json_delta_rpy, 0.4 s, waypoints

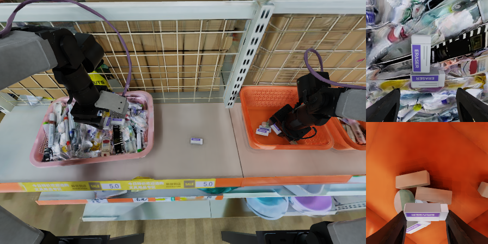R 343 -335 40, 27 3 -96, -79 -57 -24, 41. L 345 242 126, -1 1 -100, -100 8 1, 60. Camera 56 2 554, 53 -1 -85, -2 -100 0

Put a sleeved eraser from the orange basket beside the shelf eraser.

{"right": {"position": {"x": -0.8, "y": 19.1, "z": 96.7}, "rotation": {"roll": -2.6, "pitch": 2.3, "yaw": 8.2}, "grip": 0.35}, "left": {"position": {"x": -0.2, "y": 0.2, "z": -0.5}, "rotation": {"roll": -0.3, "pitch": -0.1, "yaw": 0.2}, "grip": 0.67}}
